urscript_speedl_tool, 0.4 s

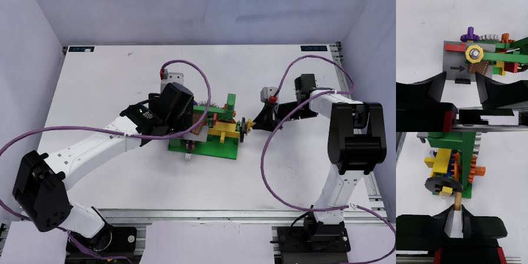R 170 875 511, -91 40 6, 8 2 100, 16. L -88 778 476, 7 70 71, 100 -1 -10, 72. Camera 955, -2 88 48, 100 2 0

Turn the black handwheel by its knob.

speedl(in_tool([0.000, 0.003, 0.001, 0.00, -0.01, -0.01]), a=5) # right
rq_move(255) # right
speedl(in_tool([0.000, 0.000, 0.000, 0.00, 0.00, 0.00]), a=5) # left
rq_move(35) # left
